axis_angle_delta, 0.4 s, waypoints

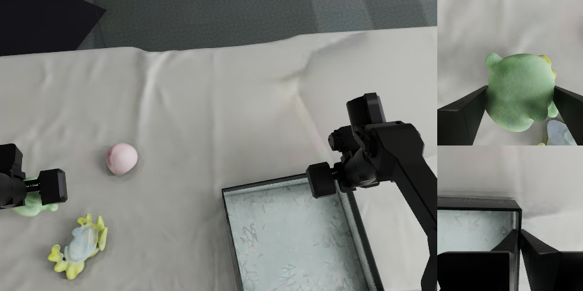R 446 -244 70, 7 0 -100, 10 -99 1, 2. L 485 392 78, 20 0 -98, 5 -100 1, 70. Camera 204 46 944, 37 -4 -93, -11 -99 0

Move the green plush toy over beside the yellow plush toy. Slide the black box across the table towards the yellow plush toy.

right position: 0.0 -0.1 0.0; rotation: 0.08 0.99 -0.11 0.4; gripper: 0.0
left position: 0.0 0.0 -2.4; rotation: 0.83 -0.26 0.49 0.3; gripper: 6.3
